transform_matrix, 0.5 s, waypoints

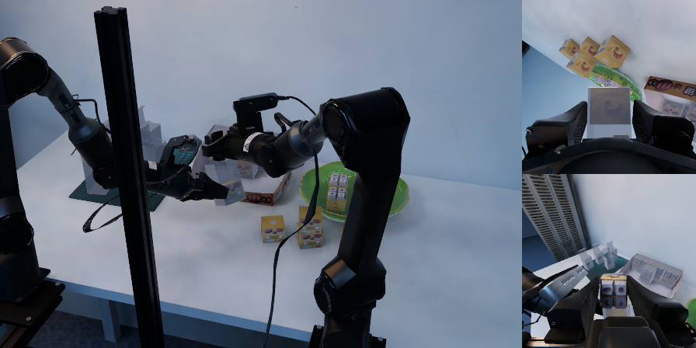R 291 5 230, 63 72 -28, 74 -67 -7, 42. L 259 7 122, 49 -75 -44, 58 66 -47, 47. Camera -732 -358 803, 82 23 -52, 26 -96 0
right matrix: 0.245 0.737 0.630 0.291 0.163 -0.672 0.722 0.005 0.956 -0.075 -0.284 0.230; gripper: 0.042
left matrix: -0.645 0.583 0.494 0.259 0.023 0.661 -0.750 0.007 -0.764 -0.472 -0.440 0.122; gripper: 0.047

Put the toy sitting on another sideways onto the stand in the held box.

right matrix: 0.232 0.737 0.635 0.300 0.148 -0.672 0.726 0.014 0.961 -0.074 -0.265 0.224; gripper: 0.032
left matrix: -0.645 0.582 0.495 0.259 0.022 0.662 -0.749 0.007 -0.763 -0.473 -0.440 0.123; gripper: 0.037
